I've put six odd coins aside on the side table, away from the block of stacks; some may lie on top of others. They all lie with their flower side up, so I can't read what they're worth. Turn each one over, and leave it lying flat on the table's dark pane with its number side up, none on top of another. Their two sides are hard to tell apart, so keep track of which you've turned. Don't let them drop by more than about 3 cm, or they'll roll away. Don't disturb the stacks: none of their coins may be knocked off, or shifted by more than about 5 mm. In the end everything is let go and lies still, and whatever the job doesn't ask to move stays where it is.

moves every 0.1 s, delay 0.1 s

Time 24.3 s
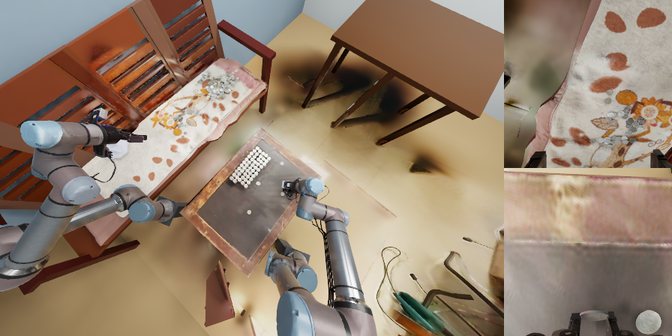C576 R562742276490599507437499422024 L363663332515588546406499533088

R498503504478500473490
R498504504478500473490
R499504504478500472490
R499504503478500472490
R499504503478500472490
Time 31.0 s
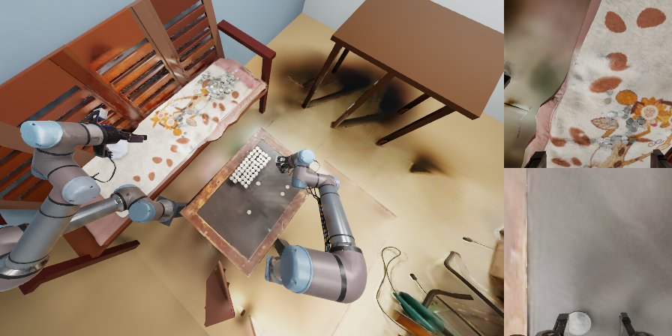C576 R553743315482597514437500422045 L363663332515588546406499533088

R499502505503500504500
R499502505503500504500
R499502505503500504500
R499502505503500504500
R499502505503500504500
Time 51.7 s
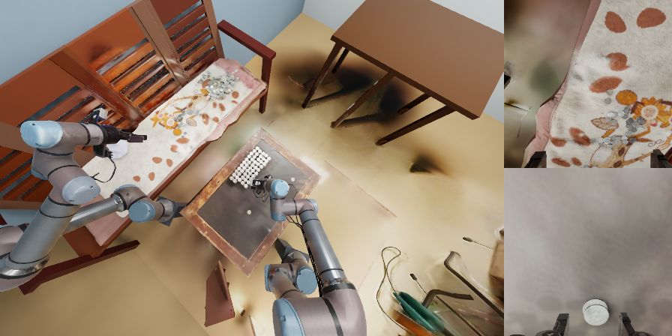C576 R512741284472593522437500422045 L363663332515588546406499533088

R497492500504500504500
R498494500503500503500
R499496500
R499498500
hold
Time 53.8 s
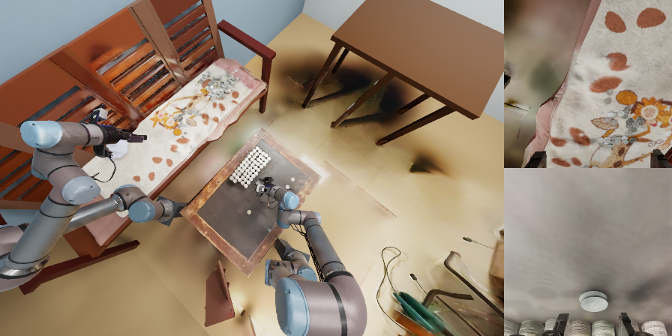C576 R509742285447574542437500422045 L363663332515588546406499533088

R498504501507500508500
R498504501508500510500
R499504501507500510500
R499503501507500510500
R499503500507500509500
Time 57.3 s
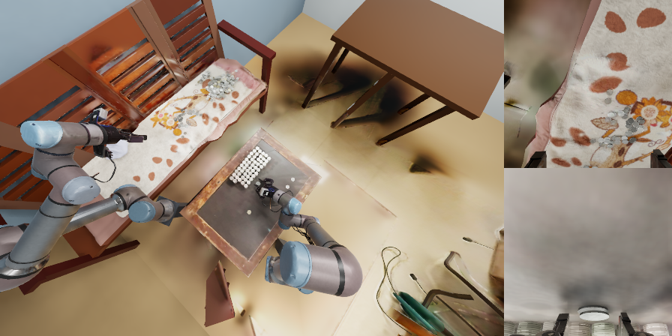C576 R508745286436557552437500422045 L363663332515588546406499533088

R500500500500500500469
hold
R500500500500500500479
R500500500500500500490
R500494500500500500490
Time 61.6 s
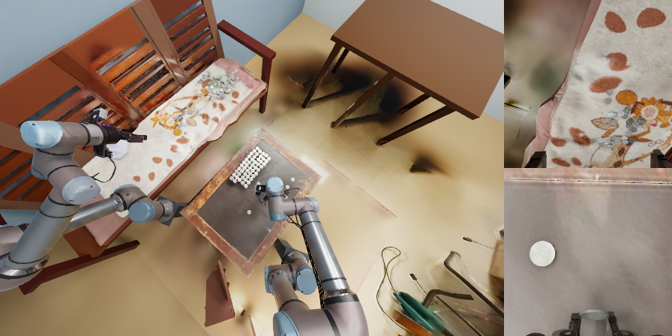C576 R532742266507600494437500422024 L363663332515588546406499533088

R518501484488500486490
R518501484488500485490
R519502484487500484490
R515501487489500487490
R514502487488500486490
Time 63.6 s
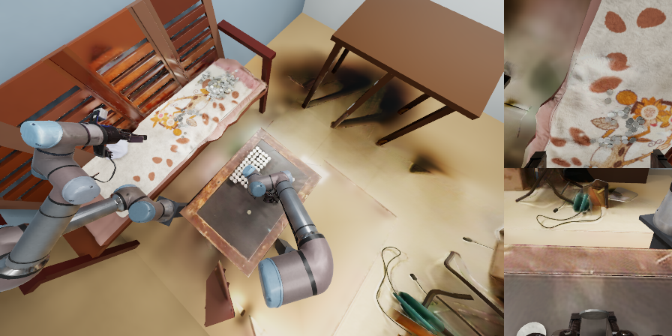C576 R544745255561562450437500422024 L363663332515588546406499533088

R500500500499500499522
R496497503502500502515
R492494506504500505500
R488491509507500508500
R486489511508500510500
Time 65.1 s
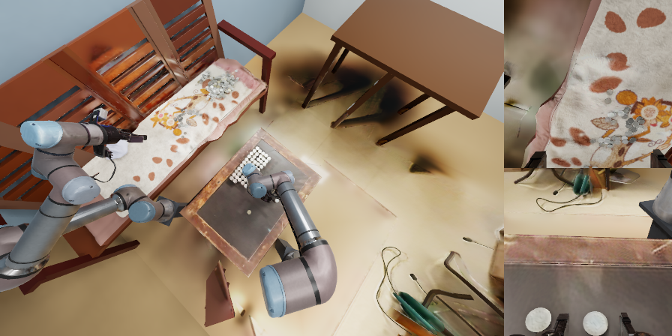C576 R540742258555570455437500422045 L363663332515588546406499533088

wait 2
R495501504504500505500
R491502509508500510500
R489502510510500512500
R486503513511500513500
R484503514511500513500
R483503516511500513500
R482502517511500513500
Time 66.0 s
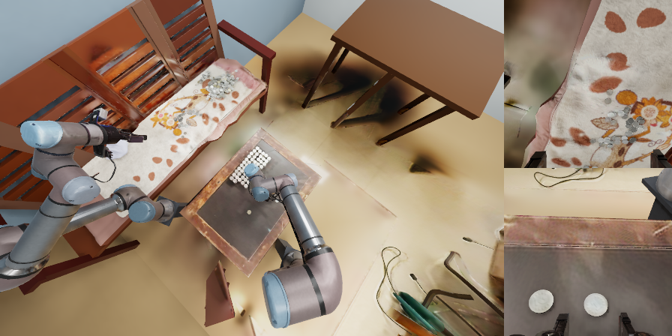C576 R537743261547580462437500422045 L363663332515588546406499533088

R485502514509500510500
R485502514510500511500
R484502515511500513500
R483503516512500515500
R481503517513500517500
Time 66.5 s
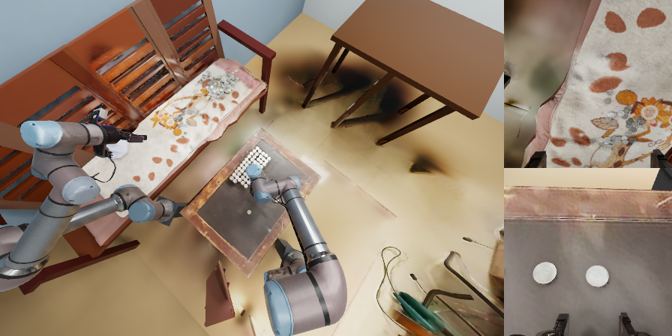C576 R532744265536589471437500423045 L363663332515588546406499533088

R481503518514500518500
R481502517514499517500
R481502517515499518500
R481502517516500519500
R483502516515500517500
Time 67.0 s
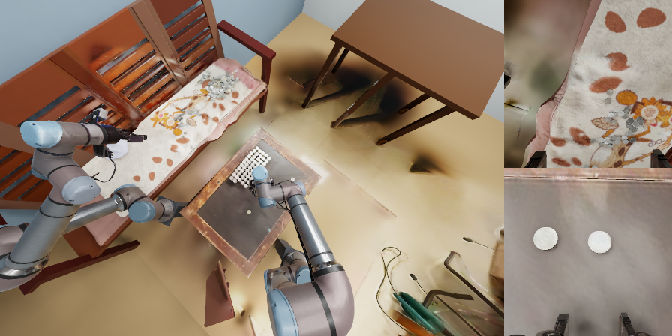C576 R527745270519597484437500422045 L363663332515588546406499533088

R483501516516500519500
R482500517517500520500
R485500514514500517500
R484499514515500518500
R484498514515500519500
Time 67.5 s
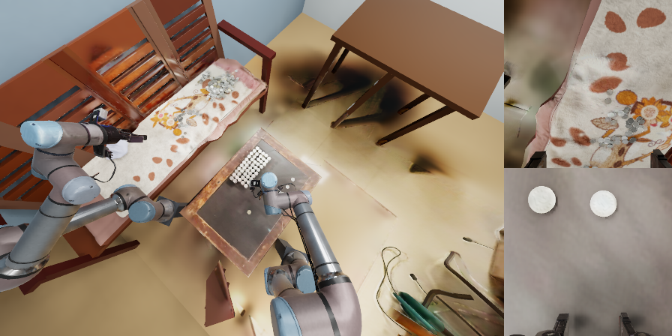C576 R521745275500600500437500423045 L363663332515588546406499533088

R486498512514500516500
R486497512515500517500
R487497512515500518500
R488497511514500517500
R489497511514499517500
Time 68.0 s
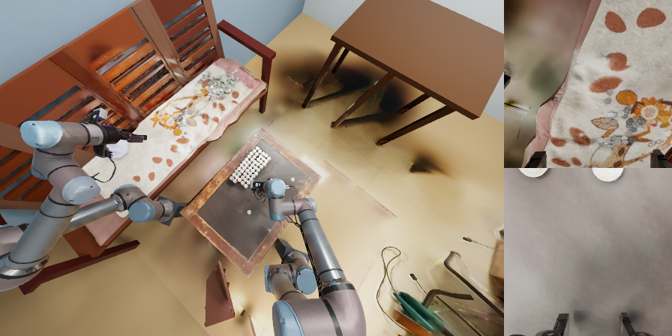C576 R517745279481597515437500423045 L363663332515588546406499533088

R489497510514499517500
R490497510514499517500
R492498507511500513500
R493498507511500513500
R493499506511500513500
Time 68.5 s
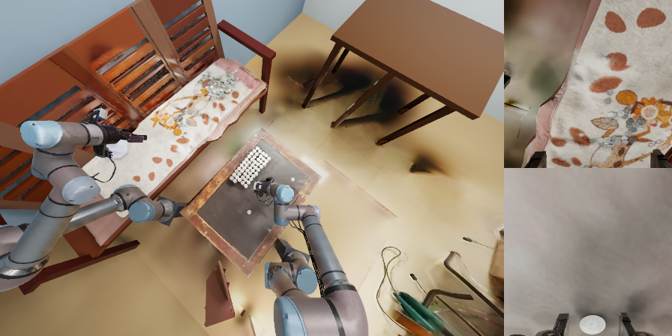C576 R514744282465589528437500422045 L363663332515588546406499533088

R493499506511500514500
R494499505510500512500
R494500505510500513500
R495500504511500513500
R495500504511500514500
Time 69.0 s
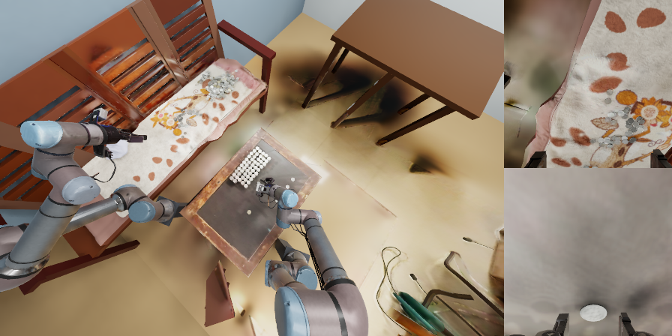C576 R512743283454580537437500422045 L363663332515588546406499533088

R495500504510500512500
R496501503511500513500
R496501503511500513500
R497501502509500512500
R497501502509500511500
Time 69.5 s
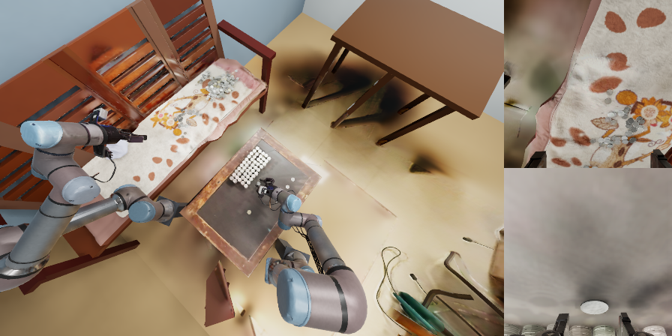C576 R510744285442567547437500422045 L363663332515588546406499533088

R498502501508500510500
R498503501506500508500
R499503500505500506500
R499503500503500504500
R500504500
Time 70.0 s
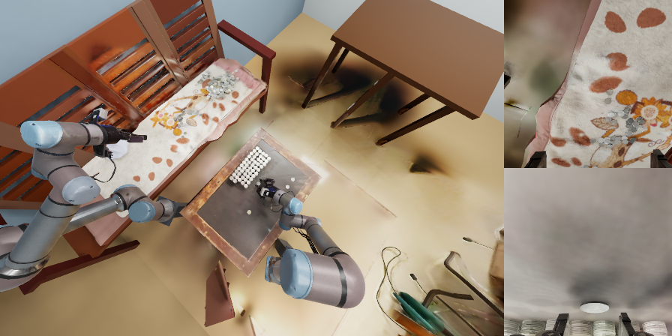C576 R510744285437559551437500422045 L363663332515588546406499533088

R500504500
R500504500
R500504500
R500504500
R500503500
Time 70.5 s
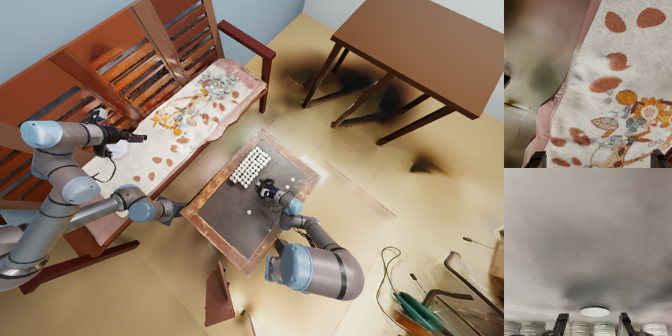C576 R510745285436557552437500422045 L363663332515588546406499533088

R500503500
R500503500
R500502500
hold
hold
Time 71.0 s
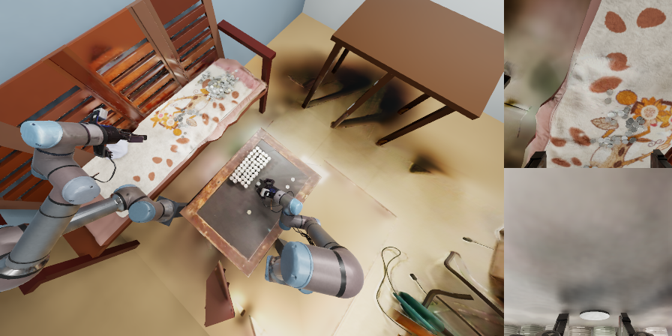C576 R510746285436557552437500422045 L363663332515588546406499533088

hold
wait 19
R500501500500500500468
R500500500500500500468
R500500500500500500468
hold
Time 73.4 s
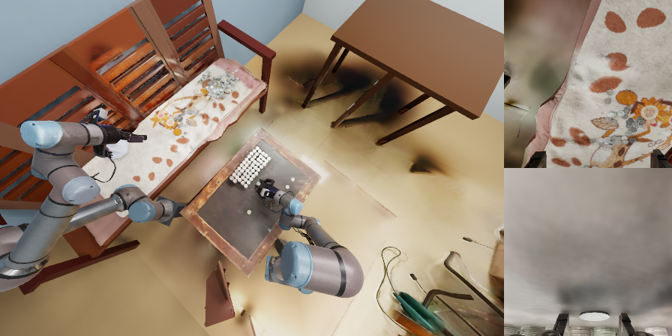C576 R510746285436557551437500422040 L363663332515588546406499533088

R500500500500500500479
R500501500500500500489
R500495500500500500489
R500488500500500500489
R500485500
R500486500
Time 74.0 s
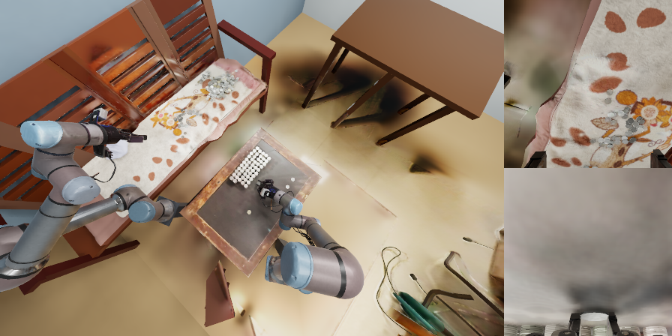C576 R510745285436557551437500422025 L363663332515588546406499533088

R500490500
R500494500
R500496500
R500498500
hold
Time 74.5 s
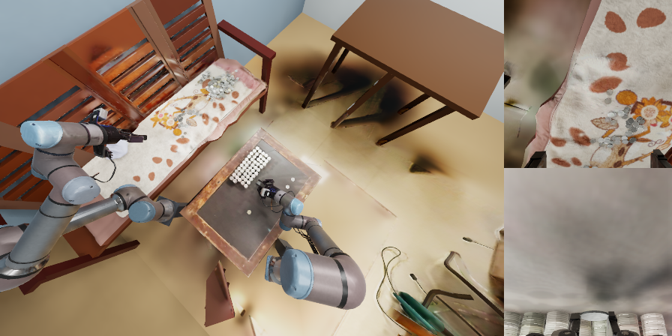C576 R510742285436557551437500422025 L363663332515588546406499533088

hold
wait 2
R500500498495497494490
R501499496491494488490
R501498491487491483490
R501497487485489479490
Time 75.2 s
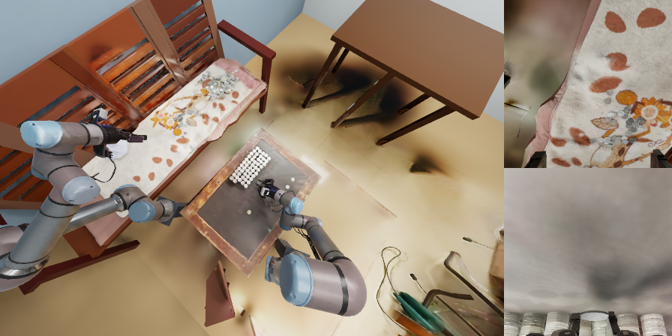C576 R510742285438561548438500421025 L363663332515588546406499533088

R500497481484488477490
R499496477484487475490
R497497474484488475490
R497497473485488476490
R497498477488490480490
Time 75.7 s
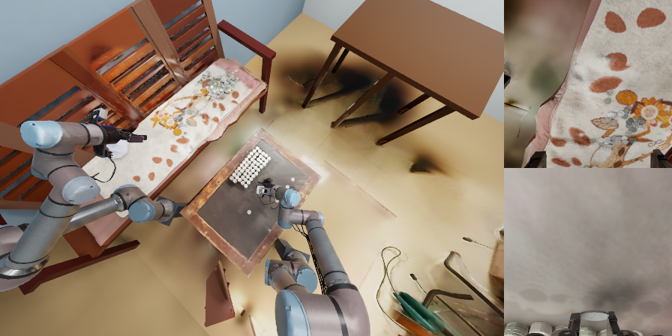C576 R510741280450581530448500414025 L363663332515588546406499533088

R496498477490490481490
R495499477490491481490
R495499478491491482490
R494500478492492482490
R494501477492491482490
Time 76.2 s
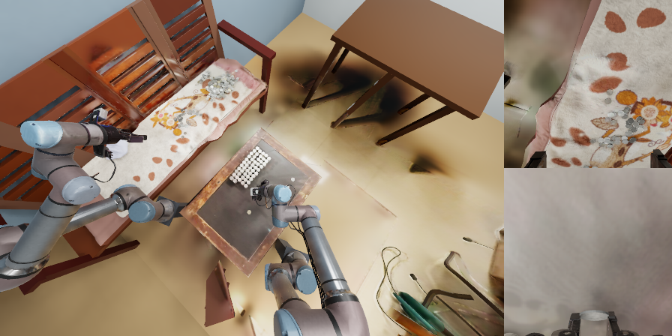C576 R509741273466593516457500410025 L363663332515588546406499533088

R493501478492492482490
R493501478492492481490
R492501478493492481490
R492502478493492481490
R491502478493491481490
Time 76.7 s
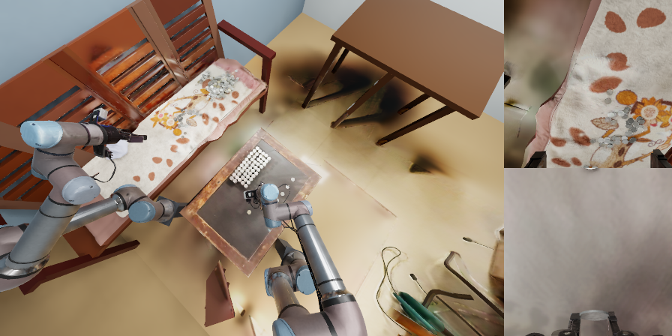C576 R507741267484598506465500406025 L363663332515588546406499533088

R490502478493491480490
R490502479494491481490
R489502480494491480490
R488502480495491479490
R489502482495492480490
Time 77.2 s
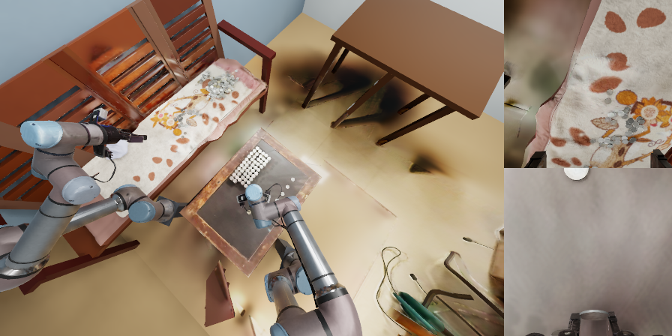C576 R504742260503600499474500403025 L363663332515588546406499533088

R488502483495491479490
R487502483495491478490
R489502486496492481490
R488502486497491479490
R488502487497490477490
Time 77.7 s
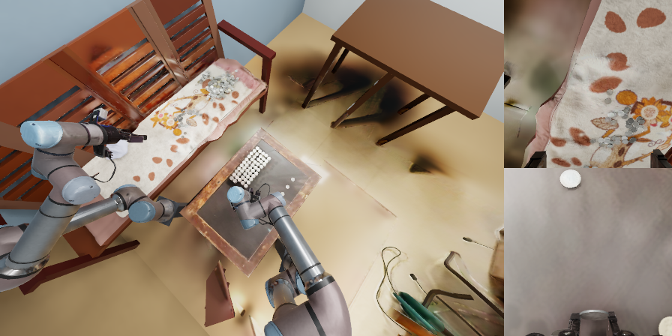C576 R500743255525597495483500402025 L363663332515588546406499533088

R490502490498492481490
R489503491498491479490
R489503493498491478490
R491503494498492481490
R491503496499491479490
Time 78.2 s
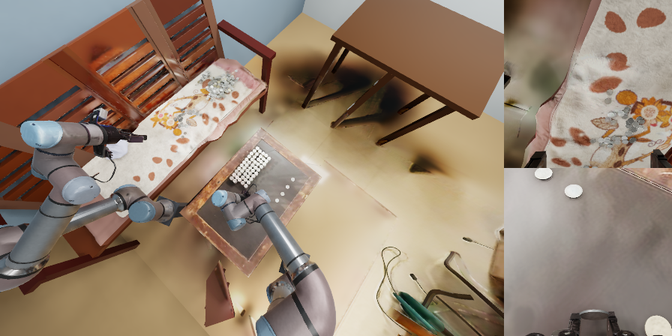C576 R497743252546589496492500400025 L363663332515588546406499533088

R491504498499490477490
R492504500500489474490
R493504502500488472490
R495504502501489474490
R496503502501490476490
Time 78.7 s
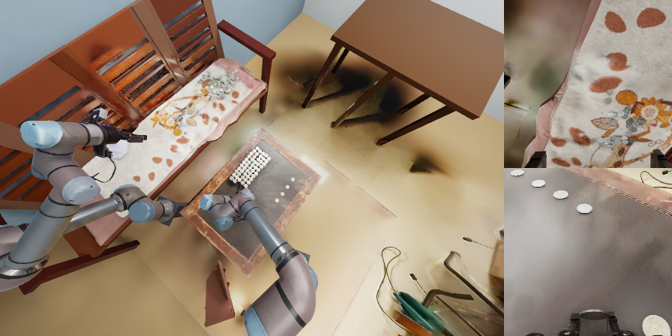C576 R495745252568573502503500400025 L363663332515588546406499533088

R498502502501492482490
R499501501501494486490
R499501500501497491521
R500501500500498495521
R500501500500499497521
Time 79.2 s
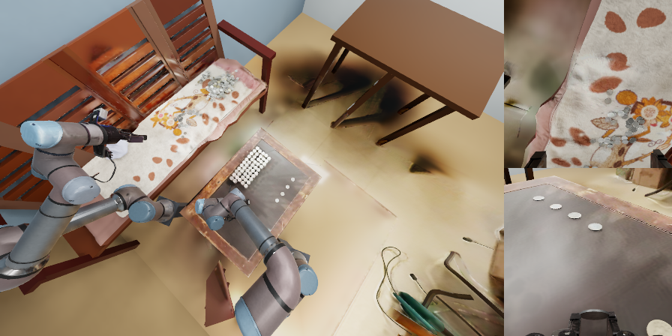C576 R494745252579561508510500400025 L363663332515588546406499533088

R500500500500500499521
R495497499500500503515
R489494499499500507500
R485491498499500511500
R482488498499500513500
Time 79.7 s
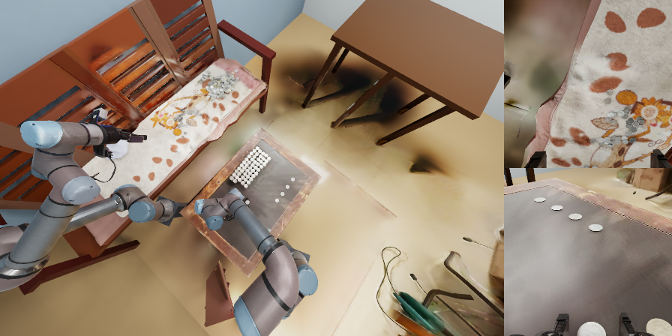C576 R494745252578561508510500401046 L363663332515588546406499533088

R485490499499500511500
R490493499499500508500
R494496499499500505500
R497497500
R499498500
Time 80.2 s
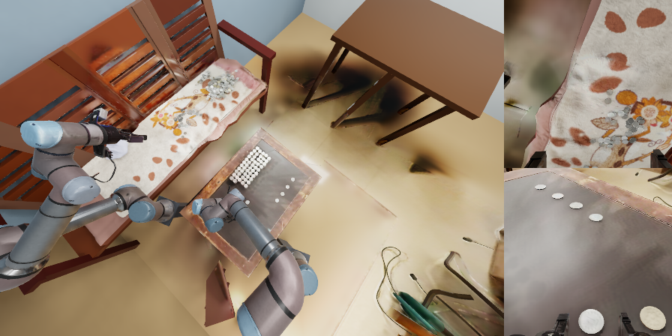C576 R490743252572569507511500401045 L363663332515588546406499533088

hold
hold
hold
hold
hold
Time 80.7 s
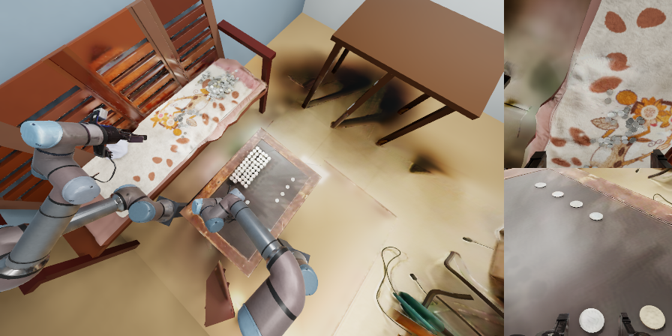C576 R489742252571570507510499401045 L363663332515588546406499533088

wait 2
R501502497500500508500
R502503494499500516500
R504504489498500524500
R505505486497500529500
R505505484497500532500
R505505484497500533500
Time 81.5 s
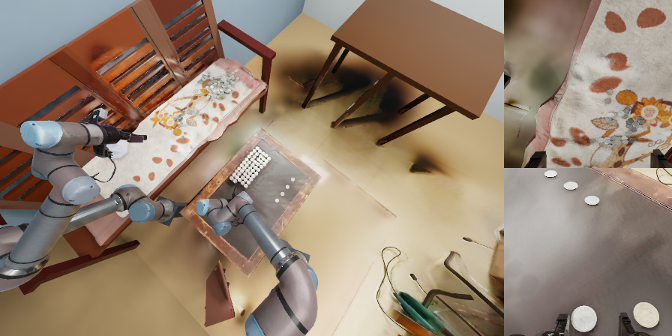C576 R490743249558581505510499401045 L363663332515588546406499533088

R504505485497500534500
R504505486497499534500
R503504486497499535500
R503504487497499535500
R502502488497500535500
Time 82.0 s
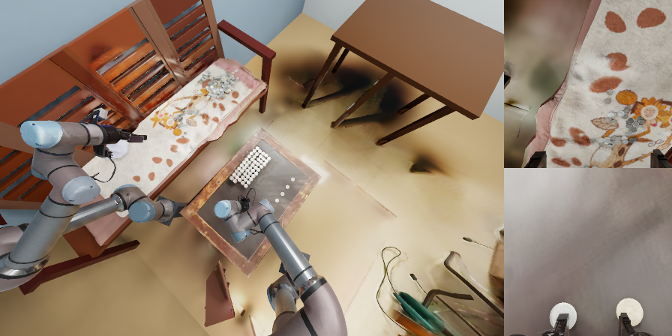C576 R492745245527596502510499401045 L363663332515588546406499533088

R502501488498500534500
R501499489498500534500
R501498489498500534500
R501497490497500534500
R501496491497500534500
